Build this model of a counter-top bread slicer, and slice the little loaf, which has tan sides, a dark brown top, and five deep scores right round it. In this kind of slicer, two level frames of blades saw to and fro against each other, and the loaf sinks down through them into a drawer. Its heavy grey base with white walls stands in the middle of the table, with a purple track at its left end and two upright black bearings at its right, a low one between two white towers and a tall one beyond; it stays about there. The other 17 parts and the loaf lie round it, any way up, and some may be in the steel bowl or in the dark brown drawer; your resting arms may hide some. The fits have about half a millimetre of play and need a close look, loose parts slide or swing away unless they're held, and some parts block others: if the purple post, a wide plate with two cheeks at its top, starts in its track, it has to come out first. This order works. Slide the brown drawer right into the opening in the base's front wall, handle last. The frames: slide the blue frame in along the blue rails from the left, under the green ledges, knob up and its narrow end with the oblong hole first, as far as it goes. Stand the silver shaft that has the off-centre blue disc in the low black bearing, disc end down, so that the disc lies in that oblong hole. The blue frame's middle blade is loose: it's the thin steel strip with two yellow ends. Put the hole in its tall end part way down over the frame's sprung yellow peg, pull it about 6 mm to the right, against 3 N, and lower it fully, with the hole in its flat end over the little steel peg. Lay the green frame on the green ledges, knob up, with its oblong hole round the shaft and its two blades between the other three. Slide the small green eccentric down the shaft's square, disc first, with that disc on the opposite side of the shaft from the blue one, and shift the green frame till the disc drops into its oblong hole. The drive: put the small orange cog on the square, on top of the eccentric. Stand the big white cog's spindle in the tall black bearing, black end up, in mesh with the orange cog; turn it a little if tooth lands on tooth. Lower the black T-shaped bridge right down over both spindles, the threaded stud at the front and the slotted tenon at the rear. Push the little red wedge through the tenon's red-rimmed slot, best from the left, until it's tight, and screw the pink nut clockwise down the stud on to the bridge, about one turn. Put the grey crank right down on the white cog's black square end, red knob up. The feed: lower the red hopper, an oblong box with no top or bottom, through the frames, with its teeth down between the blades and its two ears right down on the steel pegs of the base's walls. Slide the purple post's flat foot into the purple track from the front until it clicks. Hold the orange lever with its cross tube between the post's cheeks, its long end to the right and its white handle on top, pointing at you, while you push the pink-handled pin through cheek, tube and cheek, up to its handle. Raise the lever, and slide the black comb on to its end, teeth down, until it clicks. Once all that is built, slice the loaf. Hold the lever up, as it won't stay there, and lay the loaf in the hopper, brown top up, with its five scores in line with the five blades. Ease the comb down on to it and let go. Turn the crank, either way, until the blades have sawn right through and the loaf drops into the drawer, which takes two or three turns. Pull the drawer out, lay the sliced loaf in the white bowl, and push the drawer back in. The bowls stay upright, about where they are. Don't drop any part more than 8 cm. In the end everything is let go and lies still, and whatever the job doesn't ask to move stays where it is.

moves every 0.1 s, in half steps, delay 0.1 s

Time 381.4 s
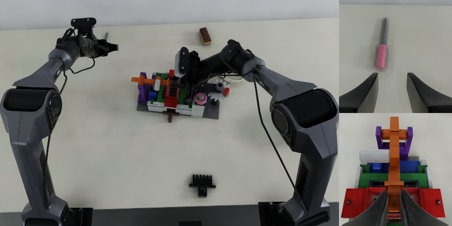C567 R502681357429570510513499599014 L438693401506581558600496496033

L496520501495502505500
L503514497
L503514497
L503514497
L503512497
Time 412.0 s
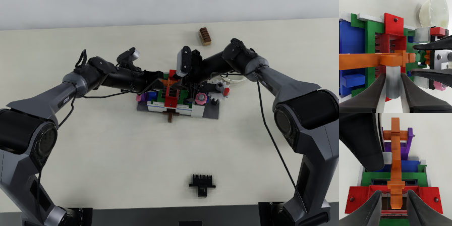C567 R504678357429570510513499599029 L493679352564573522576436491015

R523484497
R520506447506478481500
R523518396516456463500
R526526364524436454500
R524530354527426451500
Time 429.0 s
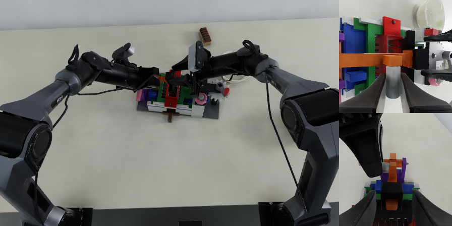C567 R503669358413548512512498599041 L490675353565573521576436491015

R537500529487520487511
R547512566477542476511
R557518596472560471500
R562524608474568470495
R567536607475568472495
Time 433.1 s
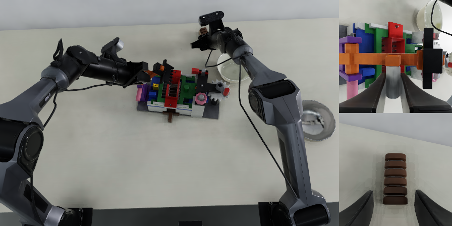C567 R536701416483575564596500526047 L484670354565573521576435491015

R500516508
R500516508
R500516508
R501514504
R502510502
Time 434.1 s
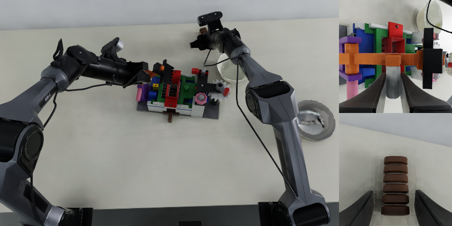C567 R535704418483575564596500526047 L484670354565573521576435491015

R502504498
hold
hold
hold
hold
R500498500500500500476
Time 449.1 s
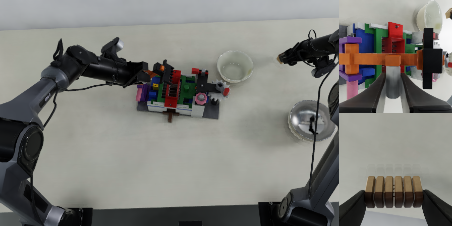C567 R605696390476587542412499452064 L484670354565573521576435491015

R370442439494452501500
R355440431494448501500
R358442428494446501500
R361444426495448503500
R361446424495448503500
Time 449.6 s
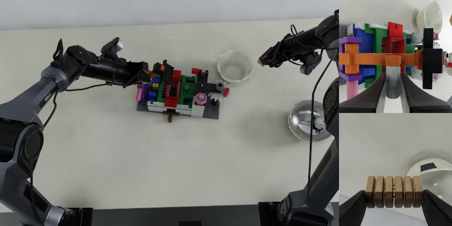C567 R580682380464588530431497427064 L484670354565573521576435491015

R361446424498448502500
R359448424499448504500
R359450422499448504500
R360462418501448504500
R357470415501448504500
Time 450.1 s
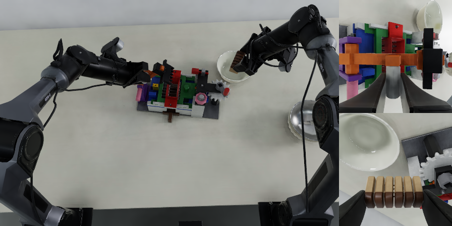C567 R552669366454587516462497408064 L484670354565573521576435491015

R358486428501454504500
R360496438499462504500
R374506468499478504500
R385510493499490504500
R408528508
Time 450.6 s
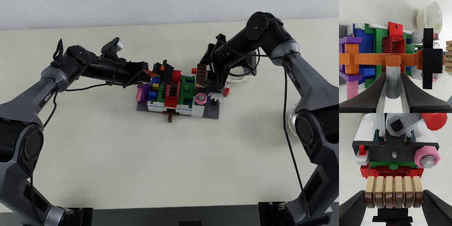C567 R523665353450587503491498400064 L484670354565573521576435491015

R429544515
R453558516
R466562515
R468558514
R465554511
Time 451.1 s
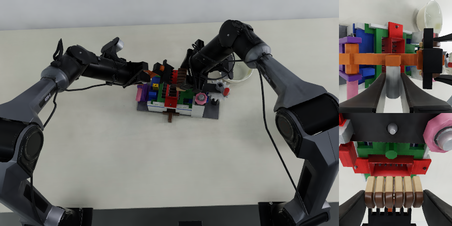C567 R512672354450587502491497400064 L484670354565573521576435491015

R463546508
R461536508
R472522508
R484512509
R492508508
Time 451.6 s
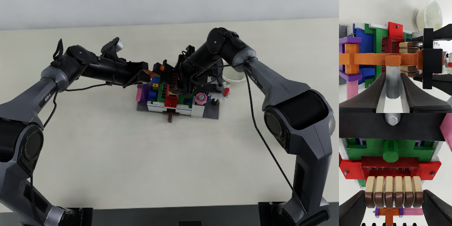C567 R506679354450587501492497400064 L484670354565573521576435491015

R496508509
R496508509
R496510507
R496508507
R499504504
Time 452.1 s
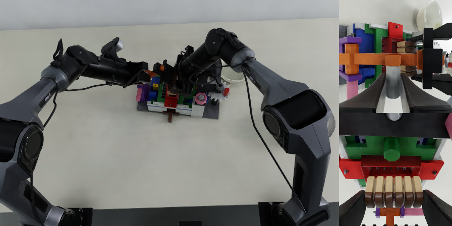C567 R505680355450586502491497400064 L484670354565573521576435491015

hold
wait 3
R502506502
R503510505500502502500
R503510505
R503506503
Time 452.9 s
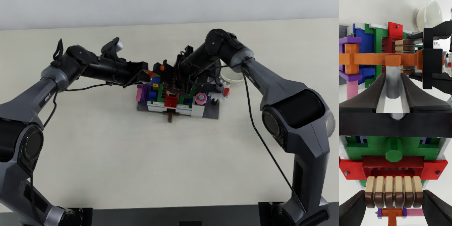C567 R504680356449586503489497401064 L484670354565573521576435491015

R504514499
R505520497
R505524497
R505526497
R505524497
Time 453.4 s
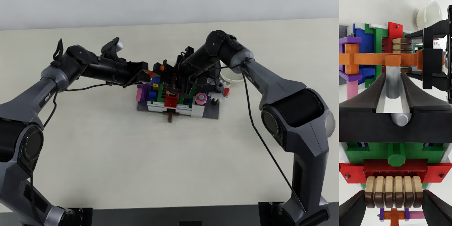C567 R504682356448586503488497401064 L484670354565573521576435491015

R505524497
R503522497
R501518496
R501518496
R501516496
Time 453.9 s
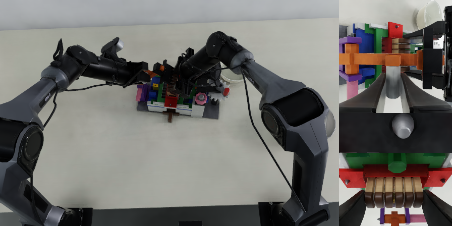C567 R505684356448585503488497401064 L484670354565573521576435491015

R501516496
R501518496
R501516496
R500512498
R500510500
R500508500
R500508500
R500508500
R500508500
R500506500
R502506500
R502508500
R502506500
R500506500
R500506500
R500506500
R500502500
R500500500
R500498500
hold
R500500500500500498514
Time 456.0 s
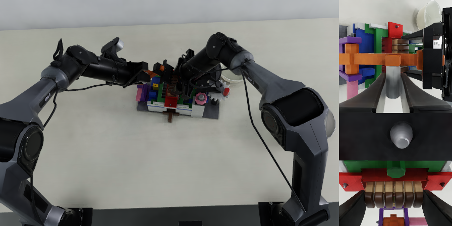C567 R505685356448586503489497401064 L484670354565573521576435491015

R500500500500500498509
R500496498
R501488496
R503488497
R503488497
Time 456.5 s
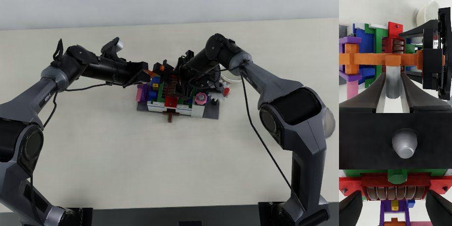C567 R505686356449586503488497401073 L484670354565573521576435491015

R500488498
R500490498
R513472499
R525454497
R522462495
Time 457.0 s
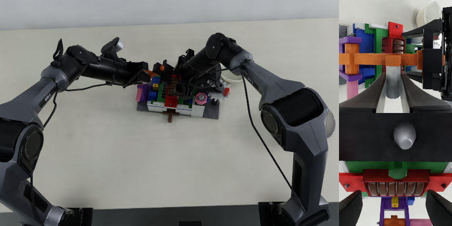C567 R505684356449586504489498401073 L484670354565573521576435491015

R516478500
R525476497512476490493
R540464496527450479493
R552452495541428472490
R557448492546420469493
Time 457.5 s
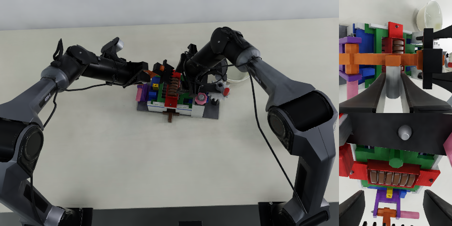C567 R510677355453588503505506400066 L484670354565573521576435491015

R558454486546418469489
R557458482544416469492
R558466478542414468490
R559474472538414467493
R560480470536414465489
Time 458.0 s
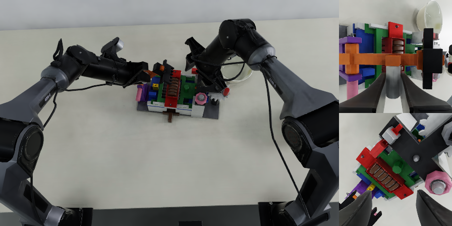C567 R521667353468594510560528425049 L484670354565573521576435491015

R560482470536414465492
R562486471536412465489
R562490471536412465492
R560496476536412465495
R562498481538412465500
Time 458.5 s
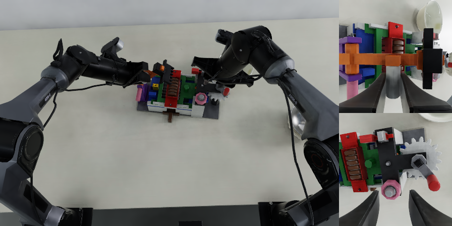C567 R534663346482597518595522480033 L484670354565573521576435491015

R562502481538412465500
R561504483538412465500
R543502493528442477500
R524500503517470489500
R508498510507490497500
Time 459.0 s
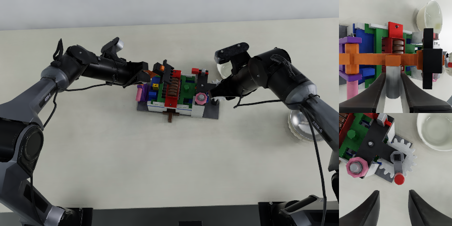C567 R543663341487595530593501536033 L484670354565573521576435491015

R504500509
R502500509
R502500509
R503500507
R501500506
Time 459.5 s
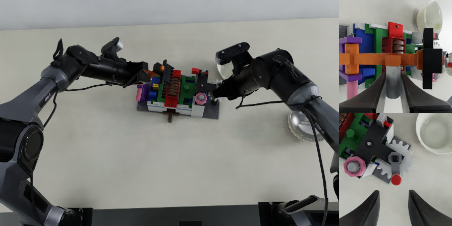C567 R544663342487594531592500538033 L484670354565573521576435491015

hold
hold
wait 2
L521514496
L543528493
L540532494
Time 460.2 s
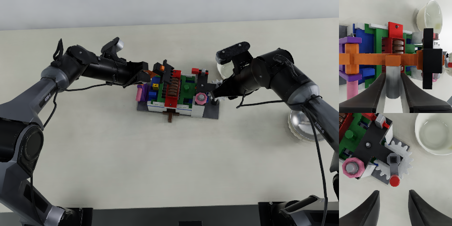C567 R544663342487594531592500538033 L485671354565573522576435491015

L534532495
L519522498
L511514498
L507512497500500502517
L504510499500500502517
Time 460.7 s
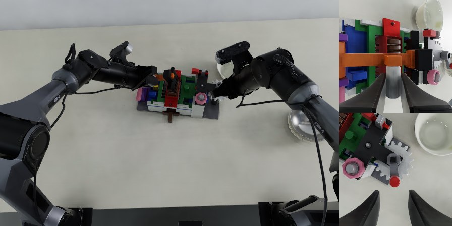C567 R544663342487594531592500538033 L489674353565573522576435491016

L504510499500500502513
L505510497
L505510495
L505510495
L503510495
